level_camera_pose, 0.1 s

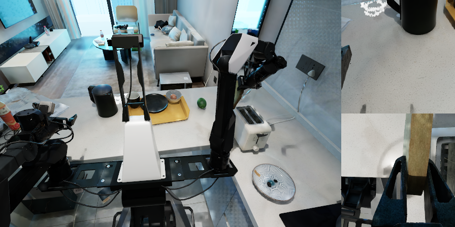R 349 466 723, -19 85 49, 98 15 10, 14. L -461 495 560, -5 24 97, 99 11 2, 101. Camera 777, 0 65 76, 100 -1 0
R587617431481585549598515510014 L385624390495524597599511502101

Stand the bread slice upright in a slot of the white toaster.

R592615429486585551599509513000
